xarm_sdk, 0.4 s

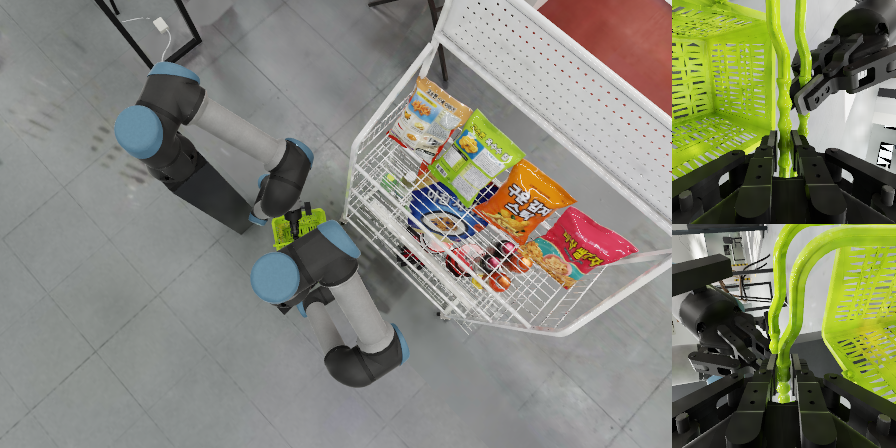R 125 -148 324, 8 97 -23, -13 -22 -97, 12. L 110 -94 327, -52 -65 -56, -29 -48 83, 12. Camera 80 -375 2031, 12 12 -99, 72 -69 0
right.set_servo_cartesian([125.1, -148.2, 324.4, -103.5, 6.5, -6.0])
right.set_gripper_position(121)
left.set_servo_cartesian([110.2, -94.4, 326.8, 124.0, 3.7, -36.4])
left.set_gripper_position(122)

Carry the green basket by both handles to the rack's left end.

right.set_servo_cartesian([125.8, -144.7, 323.2, -103.2, 6.4, -6.0])
right.set_gripper_position(500)
left.set_servo_cartesian([108.8, -91.6, 323.7, 124.1, 4.1, -36.3])
left.set_gripper_position(504)
